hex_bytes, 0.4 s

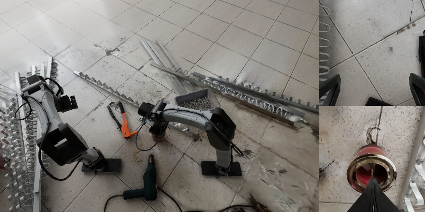R -3 829 323, -1 100 2, 49 -1 87, 1. L -469 718 393, -10 97 22, 91 0 41, 98. Camera 911, 0 87 50, 100 0 0

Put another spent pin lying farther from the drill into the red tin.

7F97FE888800809800FFF800800800800800800000
